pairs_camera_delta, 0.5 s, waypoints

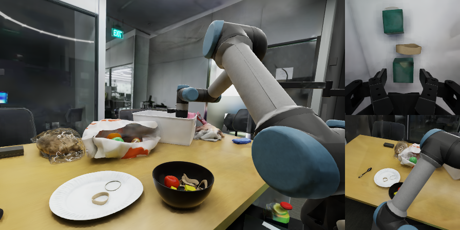R 49 121 1044, -6 99 11, 39 -7 92, 57. Camera 281, 6 -99 -11

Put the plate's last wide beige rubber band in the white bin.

position x=+1 y=-163 z=-39 rotation rx=+0.4 ry=+0.0 rz=+0.0 grip=+9
